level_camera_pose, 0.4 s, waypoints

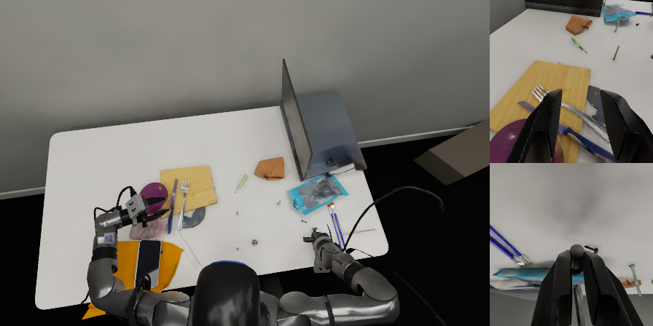R 251 978 139, -1 87 49, -100 1 -4, 9. L -242 886 216, 83 38 41, 45 0 -89, 34. Camera 1020, 1 93 38, 100 -1 0
R563745285499587549400501496009 L440721304583538541545500411034

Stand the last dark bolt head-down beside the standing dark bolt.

R563744286500586550400502497002 L440721304583538541545500410035
